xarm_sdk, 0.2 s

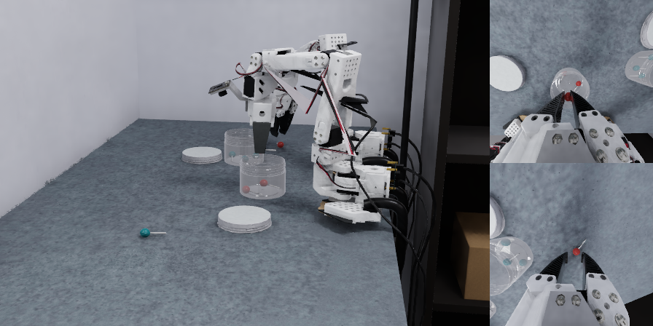R 147 -304 40, 13 -13 -98, -55 -83 4, 27. L 151 1 87, 6 -6 -100, 13 -99 7, 12. Camera -4 1124 389, 15 -95 -28, -99 -16 0
right.set_servo_cartesian([146.8, -304.2, 40.4, 177.4, -10.3, -32.9])
right.set_gripper_position(206)
left.set_servo_cartesian([150.7, 1.0, 86.7, 175.9, -2.9, 8.0])
left.set_gripper_position(88)

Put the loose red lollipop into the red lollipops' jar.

right.set_servo_cartesian([144.9, -305.3, 34.5, 177.4, -10.6, -33.3])
right.set_gripper_position(215)
left.set_servo_cartesian([152.8, 1.8, 80.0, 174.8, -4.0, 8.1])
left.set_gripper_position(44)
